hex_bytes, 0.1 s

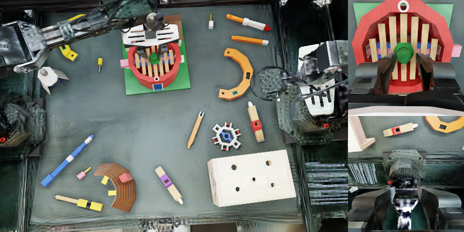R 334 649 211, 28 96 3, -5 -1 100, 38. L -62 794 376, -1 100 -2, -99 -2 -13, 32. Camera 901, 0 97 23, 100 0 0

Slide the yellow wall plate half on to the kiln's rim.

8038047F77EC8108086607C682576E8027FB8337A6
